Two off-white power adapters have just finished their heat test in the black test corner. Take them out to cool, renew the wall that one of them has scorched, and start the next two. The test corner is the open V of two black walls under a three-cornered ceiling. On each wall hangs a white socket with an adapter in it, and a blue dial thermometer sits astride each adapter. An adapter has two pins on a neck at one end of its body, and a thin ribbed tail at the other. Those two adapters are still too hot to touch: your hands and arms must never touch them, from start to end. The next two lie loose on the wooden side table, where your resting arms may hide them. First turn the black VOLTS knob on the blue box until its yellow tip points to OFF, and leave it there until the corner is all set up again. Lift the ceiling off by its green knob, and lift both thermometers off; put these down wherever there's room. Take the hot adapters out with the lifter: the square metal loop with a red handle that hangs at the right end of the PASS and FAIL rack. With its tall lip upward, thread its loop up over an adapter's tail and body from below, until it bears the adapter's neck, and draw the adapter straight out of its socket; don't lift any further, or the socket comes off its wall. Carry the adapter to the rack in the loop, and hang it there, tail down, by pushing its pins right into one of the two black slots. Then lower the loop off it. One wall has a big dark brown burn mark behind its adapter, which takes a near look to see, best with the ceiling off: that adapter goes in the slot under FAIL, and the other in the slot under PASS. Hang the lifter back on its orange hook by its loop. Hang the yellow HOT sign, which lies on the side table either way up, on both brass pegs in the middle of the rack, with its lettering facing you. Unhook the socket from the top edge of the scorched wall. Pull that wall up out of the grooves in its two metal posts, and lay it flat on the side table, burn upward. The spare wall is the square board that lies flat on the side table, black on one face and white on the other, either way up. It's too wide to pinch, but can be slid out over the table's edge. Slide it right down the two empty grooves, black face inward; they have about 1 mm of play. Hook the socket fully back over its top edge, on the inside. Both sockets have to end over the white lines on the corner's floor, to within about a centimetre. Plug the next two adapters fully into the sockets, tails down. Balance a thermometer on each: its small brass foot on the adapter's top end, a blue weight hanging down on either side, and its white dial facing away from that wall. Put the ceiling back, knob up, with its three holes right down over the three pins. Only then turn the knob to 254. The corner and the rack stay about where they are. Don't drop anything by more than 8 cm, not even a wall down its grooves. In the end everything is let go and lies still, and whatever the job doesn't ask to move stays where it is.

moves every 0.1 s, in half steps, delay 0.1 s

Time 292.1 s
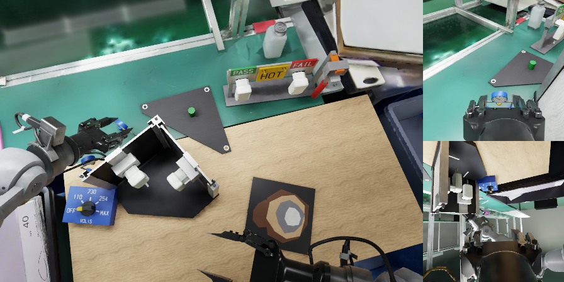C573 R494625239406526522477500403059e639605169 L439674316539570559585498447051e383570201

L500500500499500499488
L500500500499500499488
L501500499500500500488
L504502496500502500488
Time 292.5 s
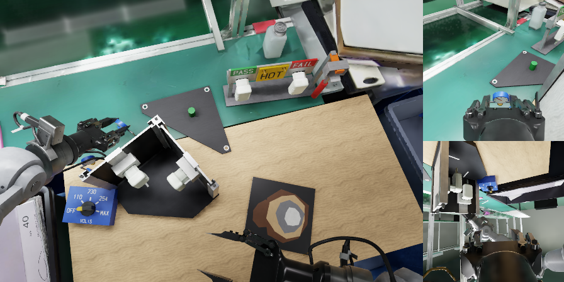C573 R494625239406526522477500403059e639605169 L438674317539570560585498447037e383570201

L503502497499502499488
L503502497499500499488
L503502497500500500494
L503500497500500500494
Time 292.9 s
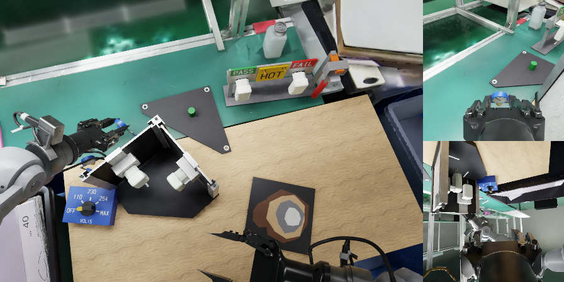C573 R494625239406526522477500403059e639605169 L438674317539570560585498447034e383570201

L503500497500502500494
L503502497500502500504
L503502497
L504500496
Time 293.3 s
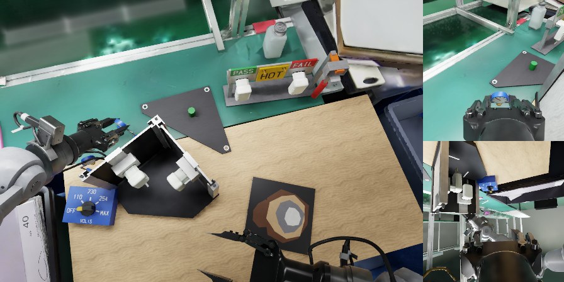C573 R494625239406526522477500403059e639605169 L438674317539570560585498447034e383569201

L504500496
L502502496
L503502497
L504502496
L504502496
L504500496
L504500496
L504502496
L504502496
L504502496
L504500496
L504500496
L503502497
L503502497
L503500497
L503500497
L503502497
L503502497
L503500497
L503500497
L503502497
L504468496
L503436494
L507398496
L509384492503502500500
L510376491504504502500e499466445
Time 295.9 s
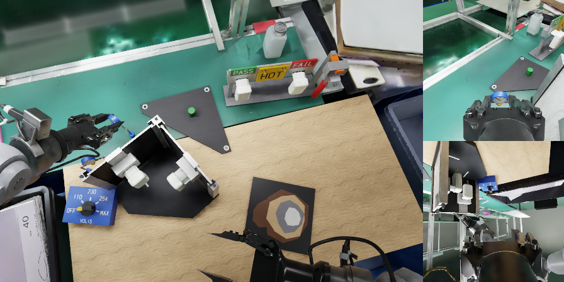C573 R494625239406526522477500403059e639605169 L438661316539571559585498447034e383564195

L511376488504504502500e503466446
L511380485504504499500
L512382481504504499500
L518406473504506499500
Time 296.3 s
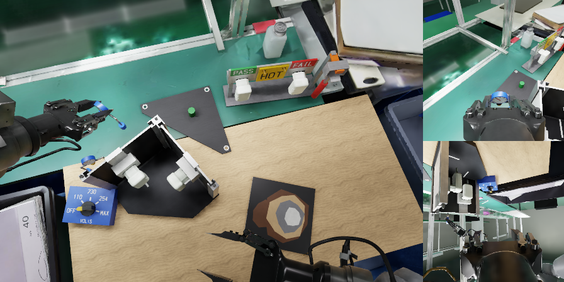C573 R494625239406526522477500403059e639605169 L440637313539570560584500445034e385556185

L527424465504508499500e529448455
L537450448501508499500e529450452
L540462440501510499500
L555482421500514494500
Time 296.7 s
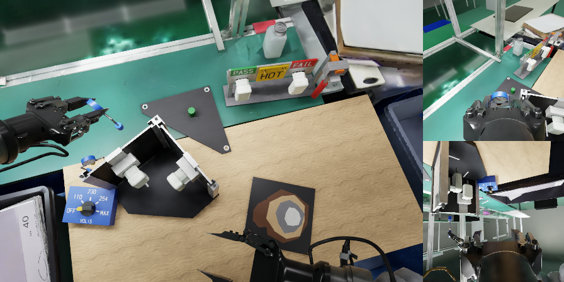C573 R494625239406526522477500403059e639605169 L445622305543568560581501441034e389548175

L564494410502514493500e506488435
L575506400502516493500e508490434
L573518396500516494500
L569530403500516494500
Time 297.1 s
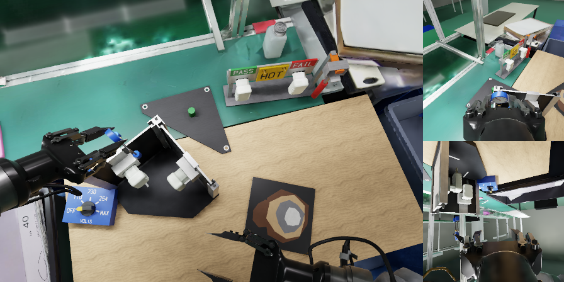C573 R494625239406526522477500403059e639605169 L457622288551565556575499434034e390547164

L561538413502514496500
L545548433499510499500
L534554451497508500500
L519566470497506503500
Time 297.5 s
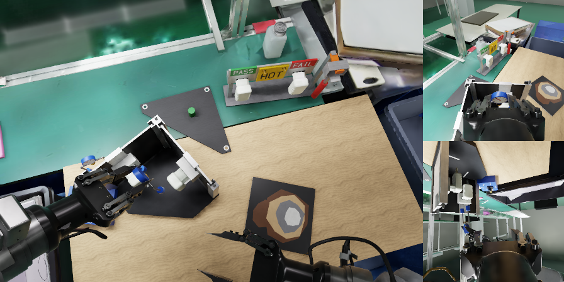C573 R494625239406526522477500403059e639605169 L468629273557564552569497427034e388549158

L514580477496504504500
L511576485e478524536
L512566486496502501500e478526536
L517546501
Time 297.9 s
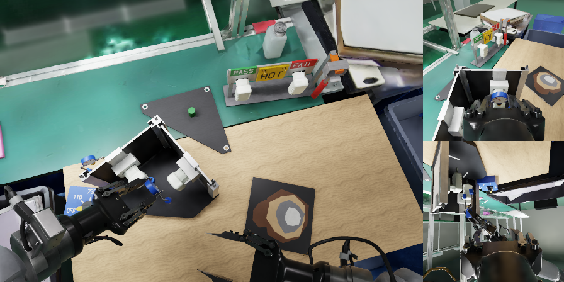C573 R494625239406526522477500403059e639605169 L470642269557566550567498426034e386551162

L525532510
L526518517
L522512518
L512506513
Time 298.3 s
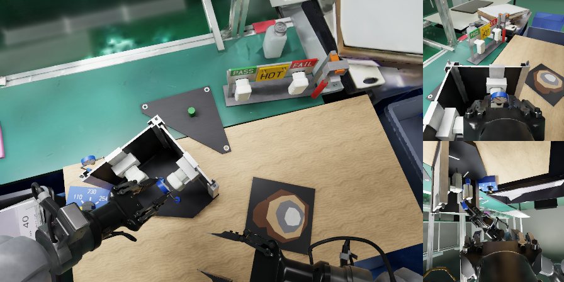C573 R494625239406526522477500403059e639605169 L475650271557566548567497426034e382557171

L504502504
hold
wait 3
L502502511
L509506519503502497500
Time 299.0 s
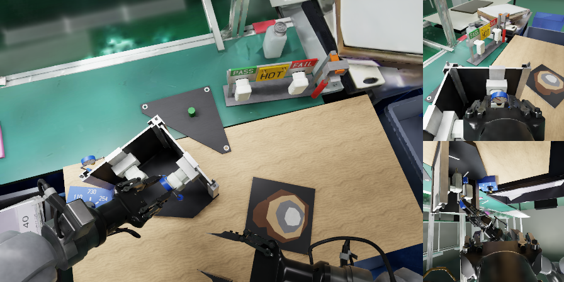C573 R494625239406526522477500403059e639605169 L476650272557566548567497425034e381558173

L510510518
L509512510
L507510505
L504512502
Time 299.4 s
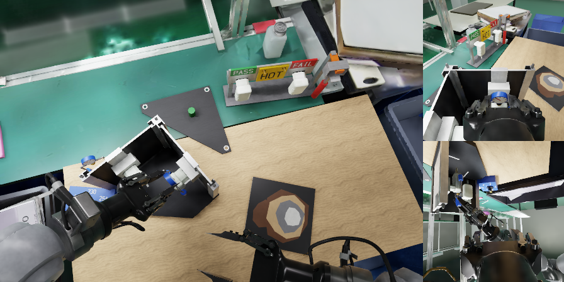C573 R494625239406526522477500403059e639605169 L478652275558565549566497425034e379562178

L501508501
hold
hold
hold
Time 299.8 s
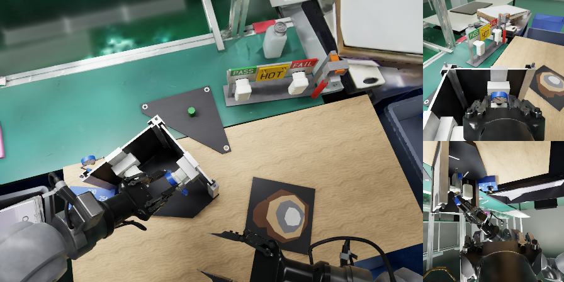C573 R494625239406526522477500403059e639605169 L478653275558565549566497425034e379563179

L500502500500500500519
L500502500500500500518
L500500500500500500513
hold
